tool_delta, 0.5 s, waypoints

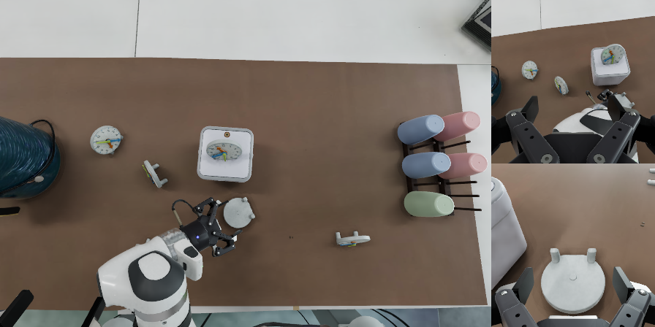R -24 692 -59, 71 63 33, 43 0 -90, 87. L -219 315 -125, 4 75 66, 99 5 -12, 86. Camera 765, 1 99 14, 100 -1 0

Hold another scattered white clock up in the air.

R494501565499500500501 L500500500500500500500
